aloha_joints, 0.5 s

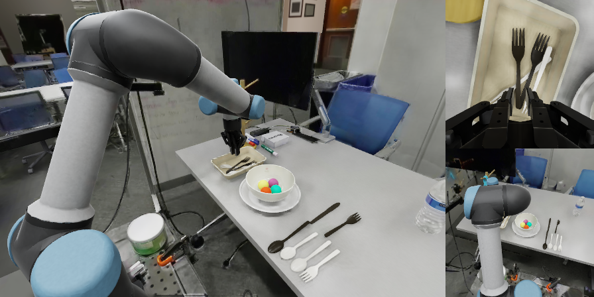R joints -157 -55 88 -122 -94 9, 571 369 89, 1 -7 -100, 24 -97 7, 18. Camera 94 -324 575, 45 75 -49, 84 -54 -5
[-2.741, -0.962, 1.532, -2.127, -1.640, 0.156, 0.21]

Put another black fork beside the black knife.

[-2.736, -0.947, 1.528, -2.138, -1.640, 0.160, 0.21]
